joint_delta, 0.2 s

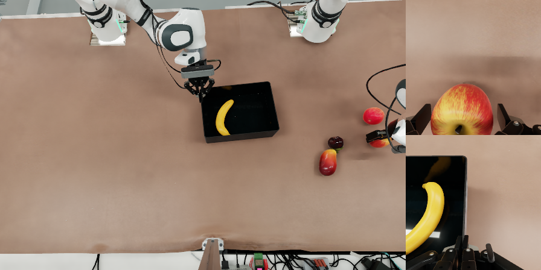R joints 17 33 40 -118 -91 137 116, 417 -21 91, 60 9 -80, 15 -99 0, 6. L joints 14 30 4 -118 -4 148 14, 556 725 28, 0 0 -100, 13 -99 0, 89. Camera 889 57 1028, -31 -6 -95, -5 100 -5

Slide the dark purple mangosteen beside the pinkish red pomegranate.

R500500500500500500500494 L497465504487504478497499
